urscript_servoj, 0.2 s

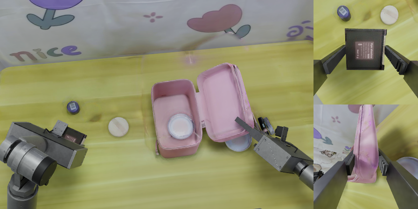R joints 65 -80 -76 -123 65 51 5, 321 -235 139, 77 52 -39, 1 -61 -79, 30. L joints -97 -105 136 -136 12 133 -6, 332 205 101, 25 -19 -95, -51 -86 3, 64. Camera 49 13 1178, 31 -4 -95, -11 -99 0
servoj([1.1304, -1.3916, -1.3203, -2.1528, 1.1379, 0.8936, 0.0837]) # right
rq_move(171) # right
servoj([-1.6964, -1.8397, 2.3692, -2.3687, 0.2085, 2.3184, -0.1125]) # left
rq_move(77) # left

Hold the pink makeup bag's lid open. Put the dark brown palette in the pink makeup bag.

rq_move(255) # right
servoj([-1.7717, -1.9204, 2.4176, -2.2440, 0.0962, 2.2812, -0.0400]) # left
rq_move(190) # left
